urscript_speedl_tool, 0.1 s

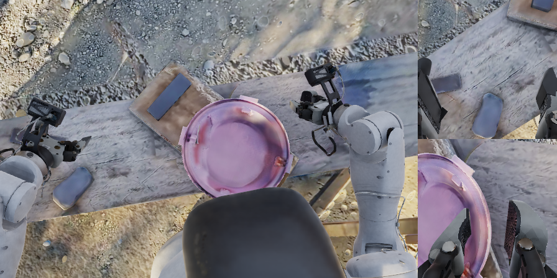R 231 1074 272, -53 71 46, 84 38 38, 33. L -327 974 177, 22 75 62, 92 5 -38, 88. Camera 1247, 0 99 16, 100 0 0

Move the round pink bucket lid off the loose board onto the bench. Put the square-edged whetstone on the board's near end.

speedl(in_tool([-0.047, -0.002, 0.002, 0.31, -0.27, 0.20]), a=5) # right
rq_move(188) # right
speedl(in_tool([0.041, 0.064, 0.118, -0.05, -0.23, 0.07]), a=5) # left
rq_move(71) # left
